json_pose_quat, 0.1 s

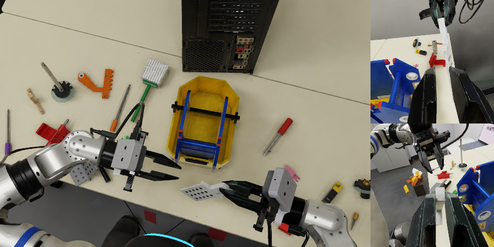R 212 -64 256, 6 99 -16, 97 -9 -20, 9. L 215 35 243, 8 -98 -20, -99 -6 -10, 15. Camera 81 -28 942, 31 10 -95, 30 -96 0
{"right": {"position": [0.212, -0.064, 0.256], "rotation": [0.491, -0.605, -0.462, -0.424], "gripper": 0.009}, "left": {"position": [0.215, 0.035, 0.243], "rotation": [0.404, 0.540, -0.556, 0.485], "gripper": 0.015}}

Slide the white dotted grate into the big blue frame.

{"right": {"position": [0.232, -0.077, 0.280], "rotation": [0.498, -0.618, -0.417, -0.442], "gripper": 0.000}, "left": {"position": [0.229, 0.033, 0.254], "rotation": [0.360, 0.543, -0.583, 0.485]}}
